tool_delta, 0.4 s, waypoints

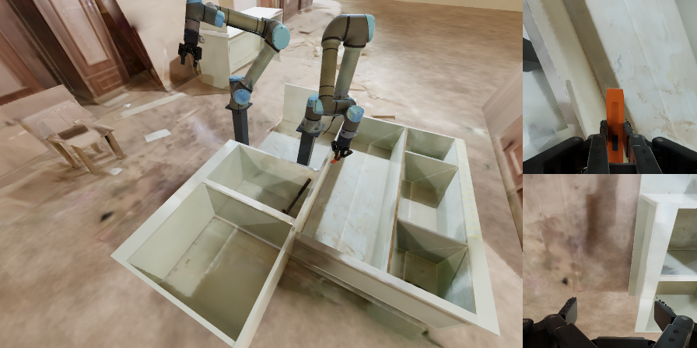R -409 474 1233, -22 87 -43, 87 -2 -49, 87. L 455 858 891, 0 100 0, 63 0 -78, 20. Camera 1354, 0 75 66, 100 0 0

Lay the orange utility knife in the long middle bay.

R500500500500500500501 L613584577500500500481
